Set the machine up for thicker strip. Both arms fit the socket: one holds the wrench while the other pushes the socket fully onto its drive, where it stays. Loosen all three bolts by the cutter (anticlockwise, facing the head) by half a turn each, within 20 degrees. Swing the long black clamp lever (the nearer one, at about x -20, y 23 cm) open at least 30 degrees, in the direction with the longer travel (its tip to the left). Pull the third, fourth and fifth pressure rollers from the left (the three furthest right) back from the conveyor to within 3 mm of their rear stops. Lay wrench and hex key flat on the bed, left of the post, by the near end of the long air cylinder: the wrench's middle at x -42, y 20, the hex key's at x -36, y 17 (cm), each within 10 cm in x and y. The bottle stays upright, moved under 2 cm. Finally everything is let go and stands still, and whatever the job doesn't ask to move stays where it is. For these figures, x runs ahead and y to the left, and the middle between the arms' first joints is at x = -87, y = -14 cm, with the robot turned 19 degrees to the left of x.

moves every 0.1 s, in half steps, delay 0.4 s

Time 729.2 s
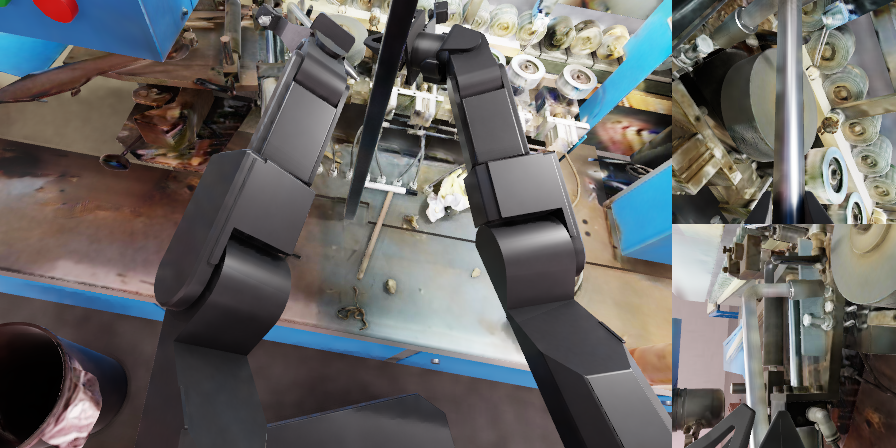C563 R524604393419529551535594502000e585604295 L506605390509544589550420534014e474587277

L492464503e502464500
L492464503501498506490e504462500
L488464503501500508490
L490462505501498506490
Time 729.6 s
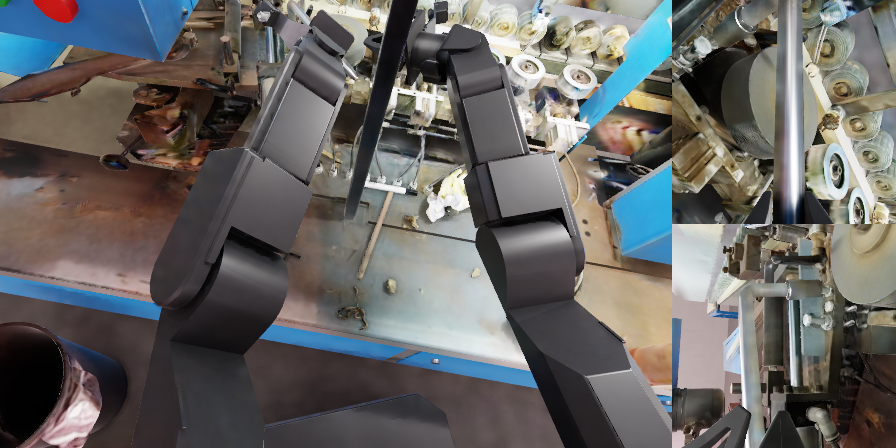C563 R524604393419529551535594502000e585604295 L506604390510545589552421534014e474585277

L491462505501496508490
L491466505501496506490
L481474506504496504490
L457482510504492504490
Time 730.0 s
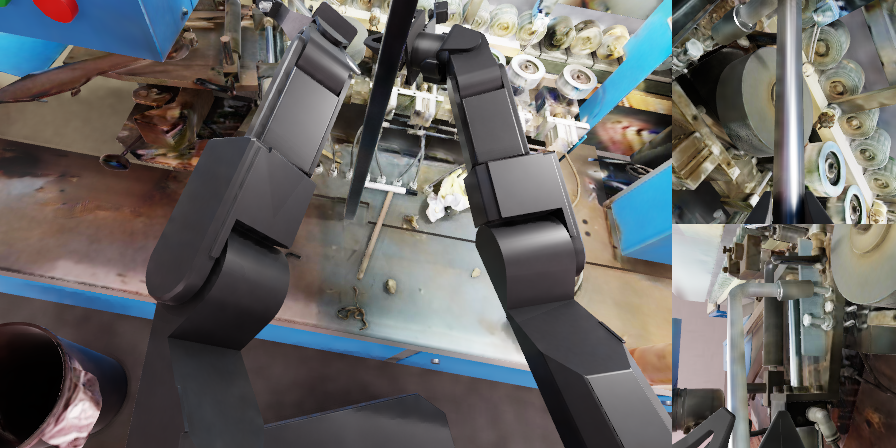C563 R524604393419529551535594502000e585604295 L507601389510547588553423535014e475581277

L447484511504490504490
L445482511504490504490
L449480509504490504490
L459480508504492504490
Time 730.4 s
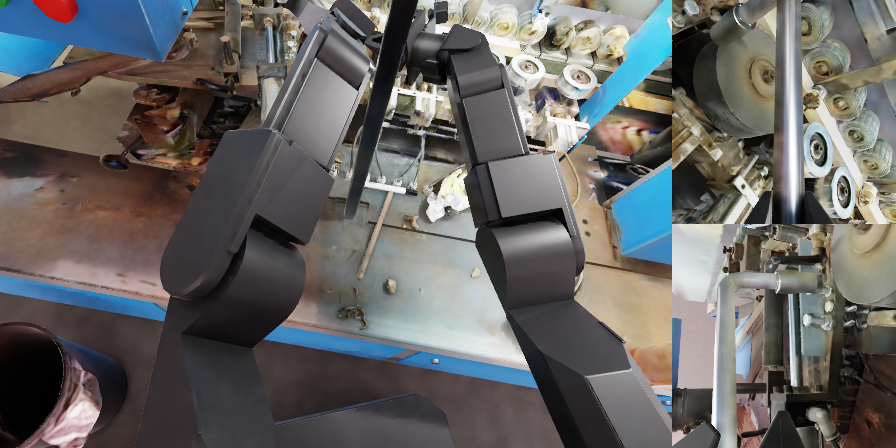C563 R524604393419529551535594502000e585604295 L513599389513548587555424534014e479578277

L465488505502494502490
L480498502
L490504501
hold
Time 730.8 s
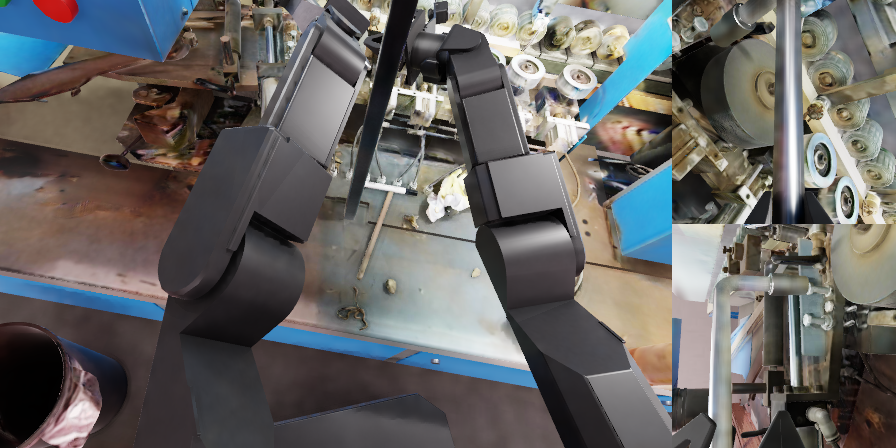C563 R524604393419529551535594502000e585604295 L510598390510547588555424535014e479577277

L506504499
L506502499
L506502499
L508502499
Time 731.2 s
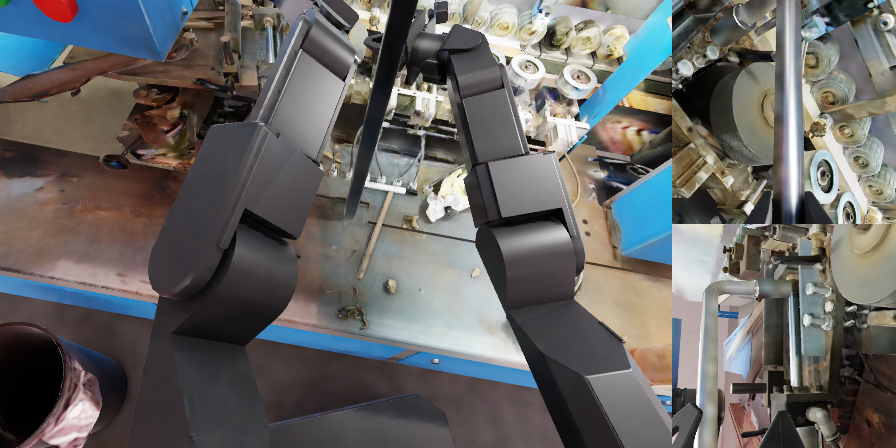C563 R524604393419529551535594502000e585604295 L506596390507547588555424536014e477576277

L506502499
L504502498
L504500500
L506498501
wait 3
L495498493500510504490
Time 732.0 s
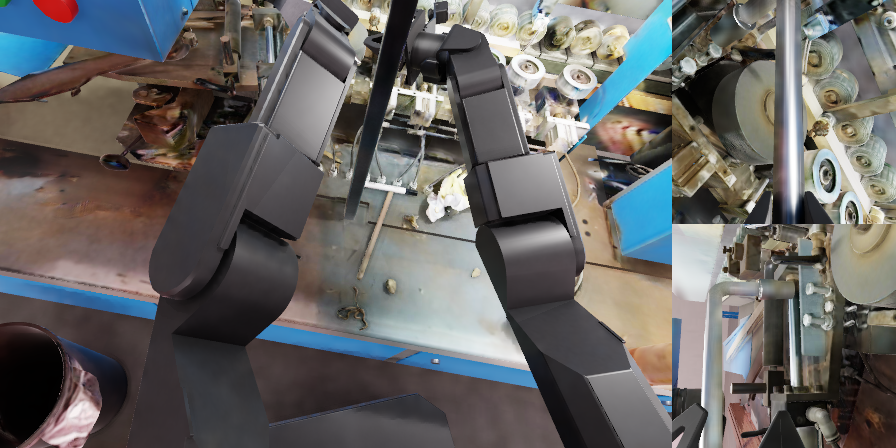C563 R524604393419529551535594502000e585604295 L506597390507547588555425536014e477577277

L489498485497518508490
L476496482499522510490
L459498484499520512490
L461500484499520510490
L471500483497520510490
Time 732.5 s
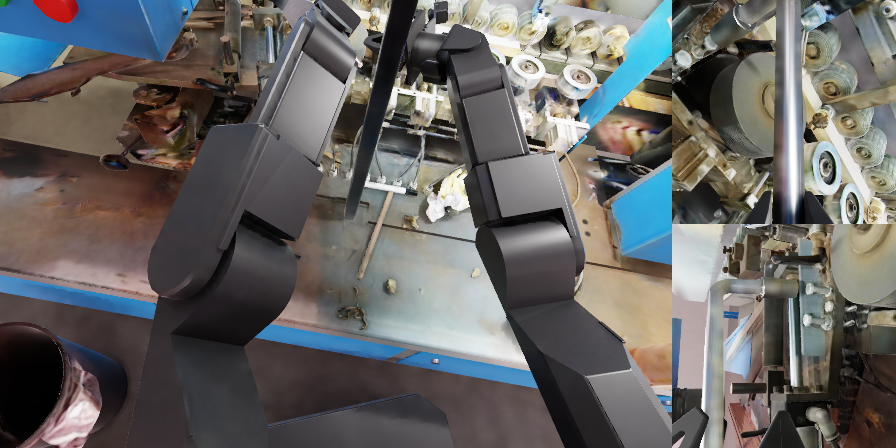C563 R524604393419529551535594502000e585604295 L508597389511548587558426534014e476577277

L480500482497522510490
L476498482499520510490
L469494483499520510490
L465496483497520510490
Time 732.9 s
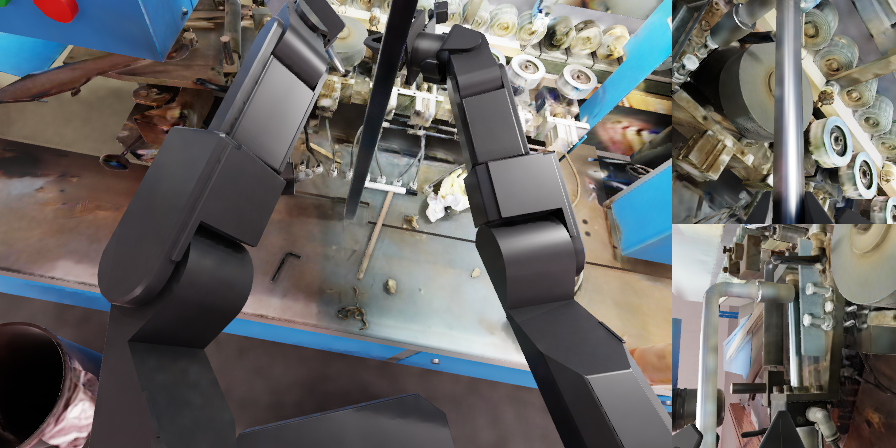C563 R524604393419529551535594502000e585604295 L503597386521551583567430526014e466578275

L465496485497516510490
L469488487499514508490
L475486492501512506490
L477490492502510504490
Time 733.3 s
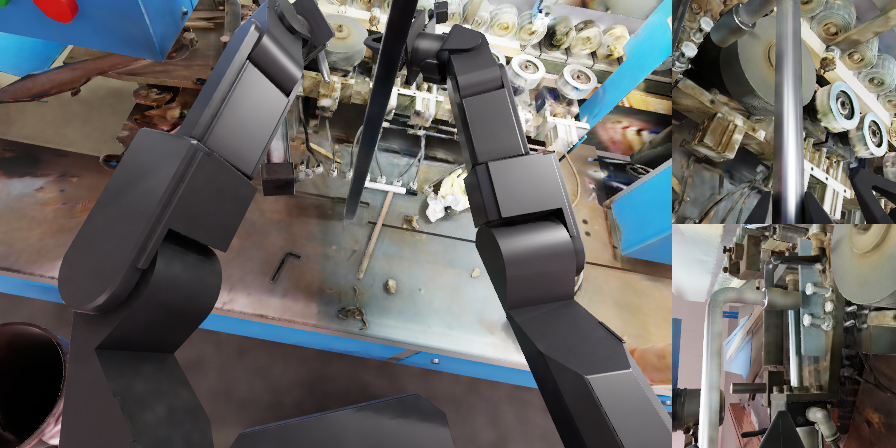C563 R524604393419529551535594502000e585604295 L501598382532555577575435515014e460577274

L477496490498510504490
L476498494498506504490
L474498498500502504490
L474500498500504504490
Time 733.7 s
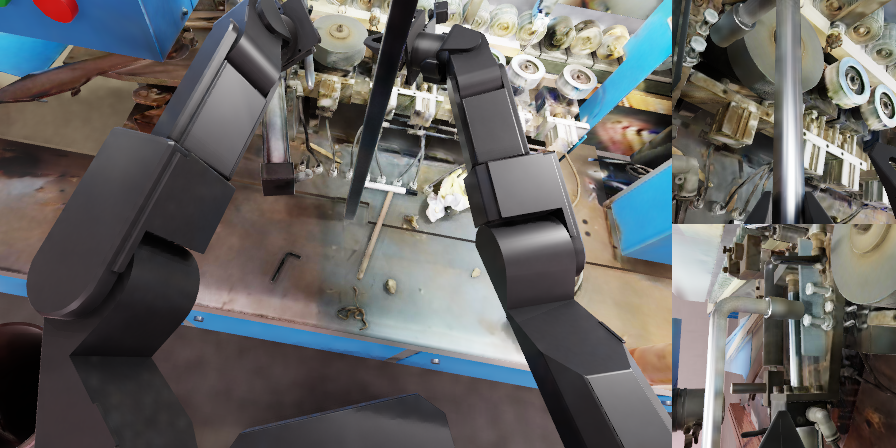C563 R524604393419529551535594502000e585604295 L499598379537558572580440507014e456576272

L474500500
L474498502
L476496502
L476496502
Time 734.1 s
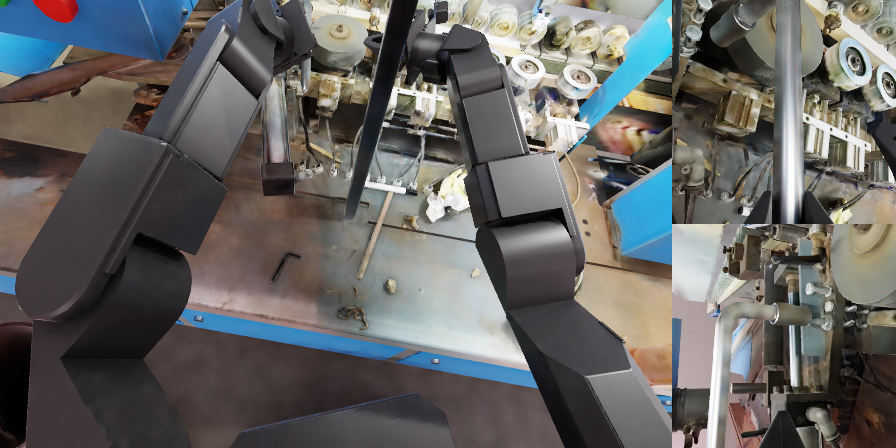C563 R524604393419529551535594502000e585604295 L498599378541560569582442502014e454575272

L478496502
L480496502
L484496503
L492496501
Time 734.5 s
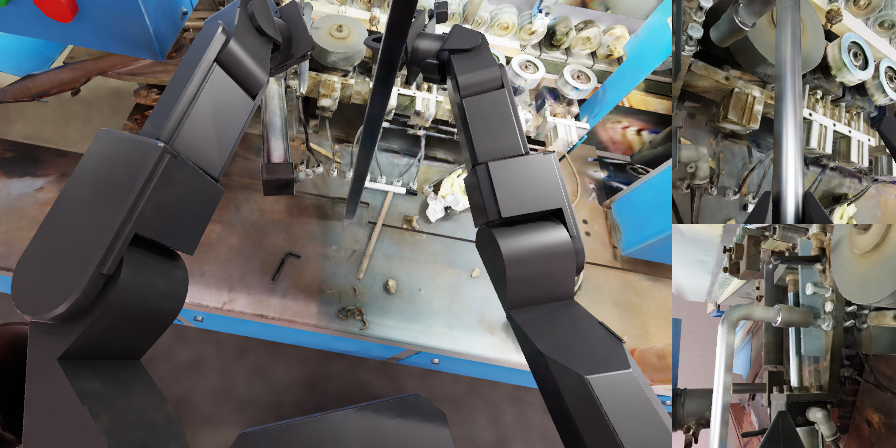C563 R524604393419529551535594502000e585604295 L498599377541561568582443501014e453575272

L496496502
L498496502
L498498500
hold
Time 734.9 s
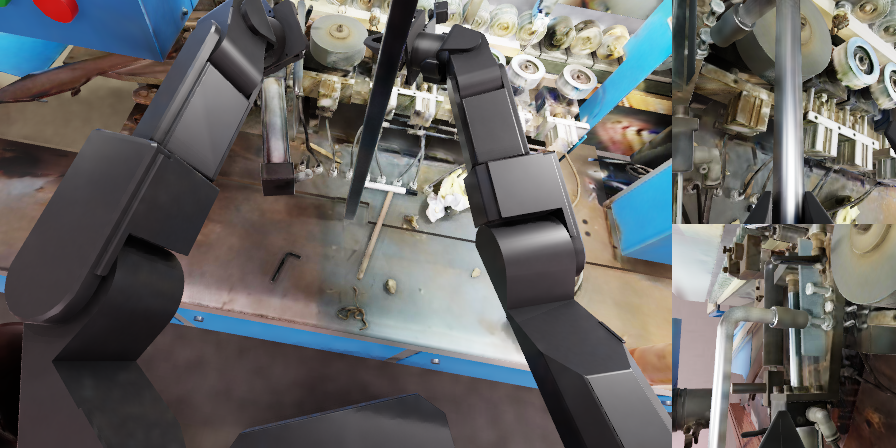C563 R524604393419529551535594502000e585604295 L496599377540561569582443502014e453575271

hold
hold
hold
L496506500500500498490
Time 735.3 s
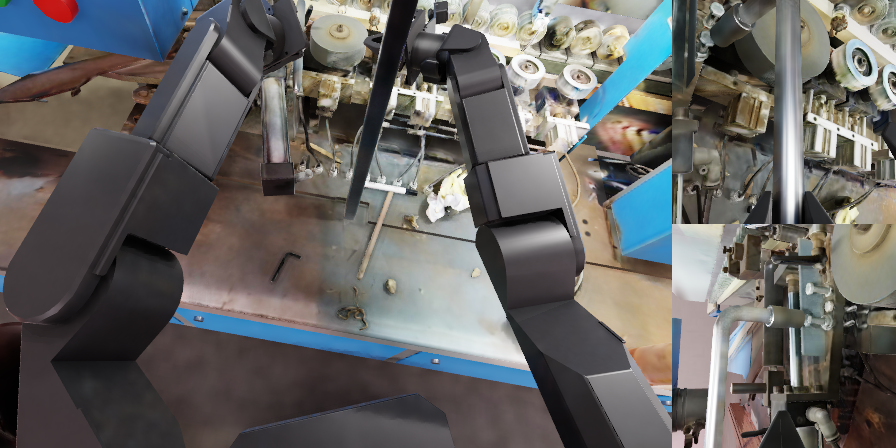C563 R524604393419529551535594502000e585604295 L495598378540561569582443502014e452575271

L494510501
L494514499500500496490
L498518500
L500518498
L504514496
L504510496
L504512496
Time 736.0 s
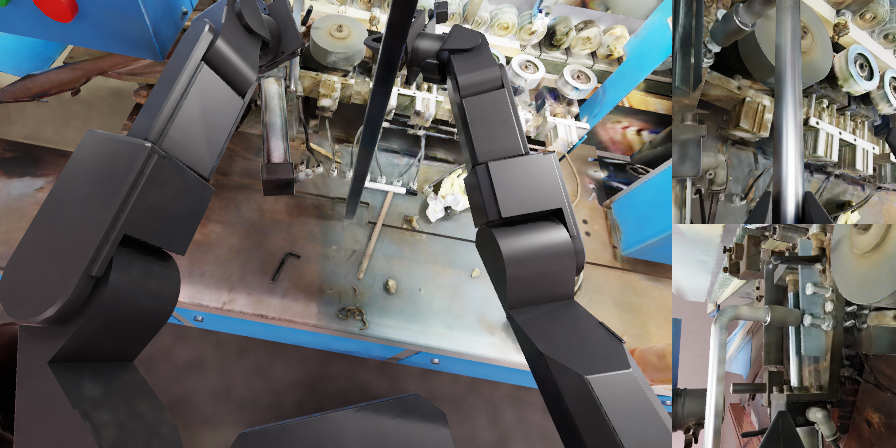C563 R524604393419529551535594502000e585604295 L494599378539560570582443503014e452575271

L506510497
L510510497
L508510497
L506510497
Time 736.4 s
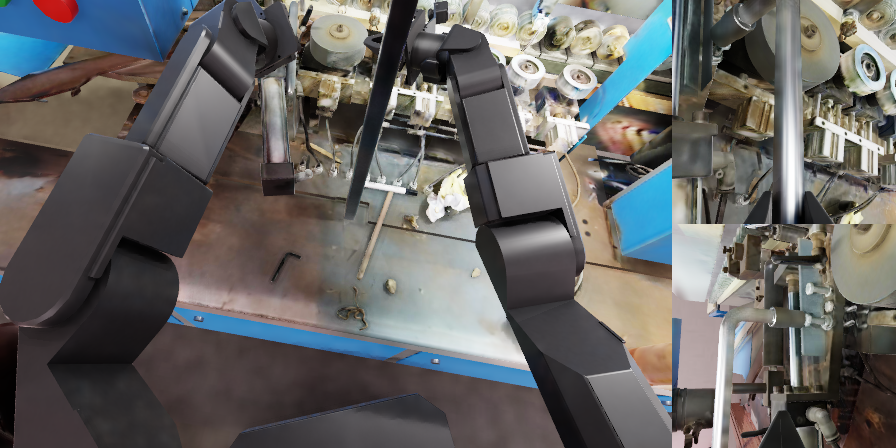C563 R524604393419529551535594502000e585604295 L492600378539560570582443503014e451576271

L502510496
L500510496
L500512498
L502512498
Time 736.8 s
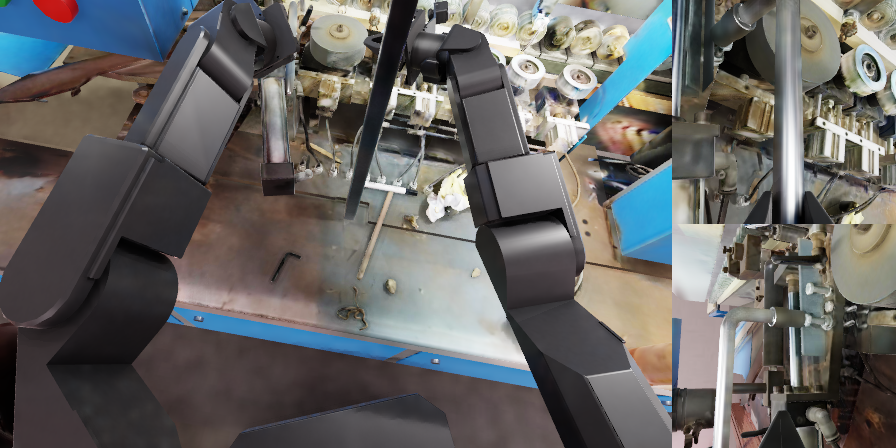C563 R524604393419529551535594502000e585604295 L492600378539560570582443503014e451577271

L506512499
L504512498
L506510499
L506510499
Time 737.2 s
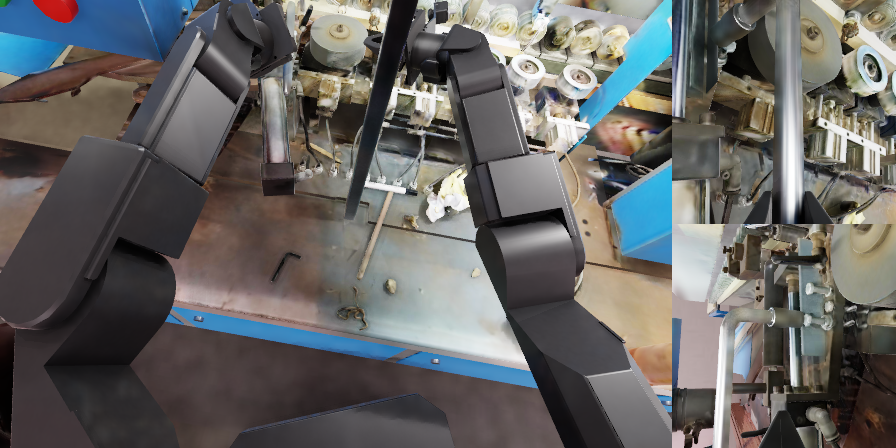C563 R524604393419529551535594502000e585604295 L491601378540559570582443502014e450577270

L506510499
L506510499
L504510498
L504510498
L504506498
L504504498
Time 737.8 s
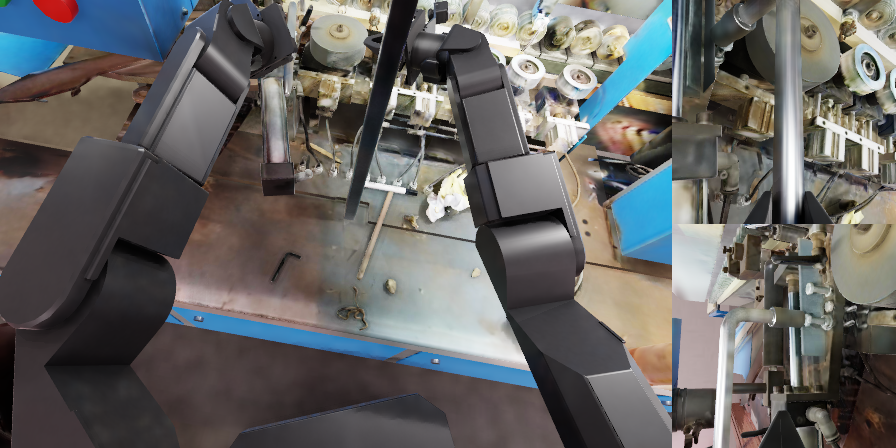C563 R524604393419529551535594502000e585604295 L492601378540559570582442502014e450577270

hold
L506498499
L508492501
L510492499
L516496497
L518498498
L518500498
L516502497
L516504497
L516506497
